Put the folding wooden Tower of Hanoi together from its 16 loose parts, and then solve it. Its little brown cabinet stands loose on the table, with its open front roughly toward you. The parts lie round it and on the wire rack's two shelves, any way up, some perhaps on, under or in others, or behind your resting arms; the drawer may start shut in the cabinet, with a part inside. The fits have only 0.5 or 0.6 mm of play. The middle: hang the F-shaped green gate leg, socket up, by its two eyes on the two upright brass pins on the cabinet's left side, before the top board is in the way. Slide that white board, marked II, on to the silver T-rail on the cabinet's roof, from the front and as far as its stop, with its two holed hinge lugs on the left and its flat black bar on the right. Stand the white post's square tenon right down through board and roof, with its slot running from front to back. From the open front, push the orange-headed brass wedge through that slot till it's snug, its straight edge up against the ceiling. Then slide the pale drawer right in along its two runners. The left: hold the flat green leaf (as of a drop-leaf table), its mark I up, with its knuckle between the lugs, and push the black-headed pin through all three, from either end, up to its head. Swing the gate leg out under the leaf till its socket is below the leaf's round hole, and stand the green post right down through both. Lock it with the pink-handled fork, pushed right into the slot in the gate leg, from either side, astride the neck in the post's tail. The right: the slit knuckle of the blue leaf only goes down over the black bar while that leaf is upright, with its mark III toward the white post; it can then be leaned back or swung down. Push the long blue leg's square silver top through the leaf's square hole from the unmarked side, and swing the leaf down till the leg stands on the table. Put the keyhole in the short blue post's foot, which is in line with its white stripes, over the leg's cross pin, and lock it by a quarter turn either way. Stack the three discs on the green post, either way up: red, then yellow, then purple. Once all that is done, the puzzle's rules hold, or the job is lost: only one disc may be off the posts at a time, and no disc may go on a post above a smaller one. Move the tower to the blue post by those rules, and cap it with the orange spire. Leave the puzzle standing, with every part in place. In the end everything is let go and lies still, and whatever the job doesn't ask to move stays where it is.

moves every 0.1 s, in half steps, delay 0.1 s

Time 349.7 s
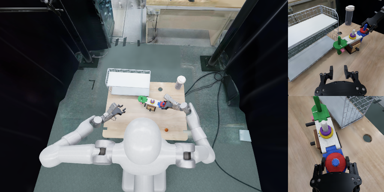C568 R542826365441571538553500585057e603769264 L455804350564547561569500428031e374727258

hold
hold
R497502500499500498515
R499500498500500500515
R498498501500500500513
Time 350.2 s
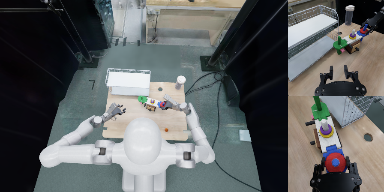C568 R542827365441572537553500585068e603769264 L455804350564547561569500428031e374727258

hold
hold
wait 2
R503494497
R506490495
R519480489
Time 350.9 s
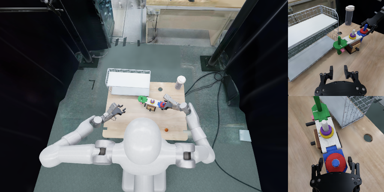C568 R542826365441571537553500585071e604768263 L455804350564547561569500428031e374727258

R528472481
R533460480
R533454480
R495452507502504499500
R458454533503508497500
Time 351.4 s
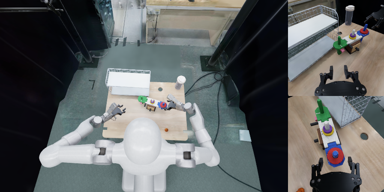C568 R547816362442572538555500584071e607766261 L455804350564547561569500428031e374727258

R412472541503504500482
R394492535503500503482
R401510519501496504488
R421516509501496504500
R451518505
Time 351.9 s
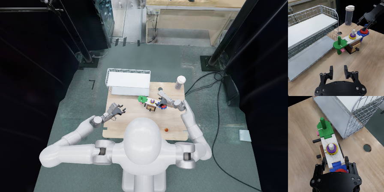C568 R526815369442571539555499583054e599771269 L455804350564547561569500428031e374727258

R471516503
R490508503
R497502503
hold
hold
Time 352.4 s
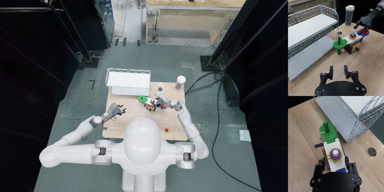C568 R523817369441571539555500584054e595773271 L455804350564547561569500428031e374727258

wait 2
R490510506
R481522511
R475526514
R476524515
R483516511
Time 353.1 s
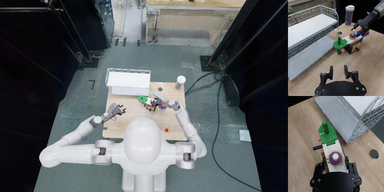C568 R519822372441571539555499584054e592775273 L455804350564547561569500428031e374727258

R488510508
R495506504500500500460
R498502501500500500460
R501500502500500500460
R500500500500500500466
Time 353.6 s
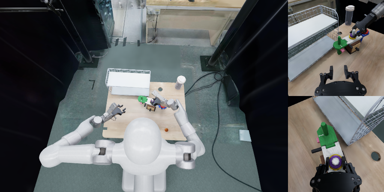C568 R517824373441571539555499584035e590775274 L455804350564547561569500428031e374727258

R500500500500500500466
R500500500500500500466
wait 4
R499492498
R499486498
R500466500
R500450500
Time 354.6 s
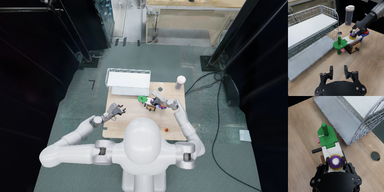C568 R517821372442571539555500583035e591775275 L455804350564547561569500428031e374727258

R500434503
R501428502
R478434511
R457446521
R418482528
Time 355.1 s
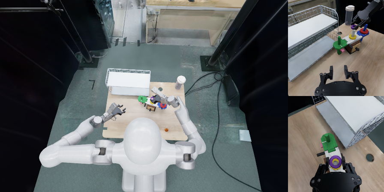C568 R513807374442571539555500583035e589774279 L455804350564547561569500428031e374727258

R395514534
R397520524
R413504521
R449508514
R474516504
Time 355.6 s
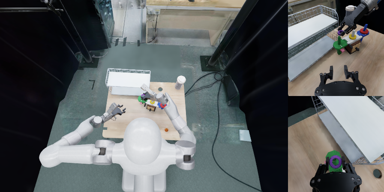C568 R492810380441571539555499584035e576776288 L455804350564547561569500428031e374727258

R494514500
R497508497
hold
hold
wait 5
R500504500
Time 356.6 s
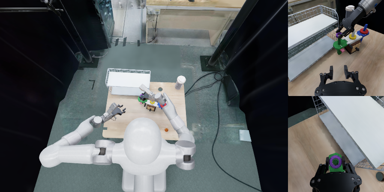C568 R492811380441571539555499584035e574776288 L455804350564547561569500428031e374727258

R500510500
R500516500
R500522500
R500534500
R500546497
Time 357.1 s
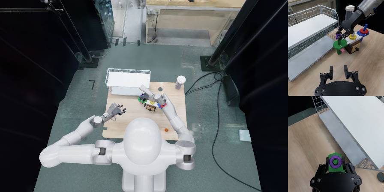C568 R492816380441571540555499584035e574777287 L455804350564547561569500428031e374727258

R500552497
R500554497
R500540497
R500526497
R500510500
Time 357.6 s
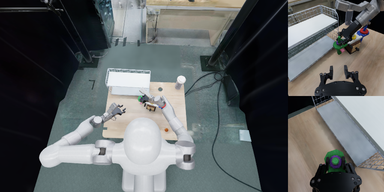C568 R492826380441571539555499584035e572778286 L455804350564547561569500428031e374727258

hold
hold
hold
R500500500500500500519
R500500500500500500519
R500500500500500500516
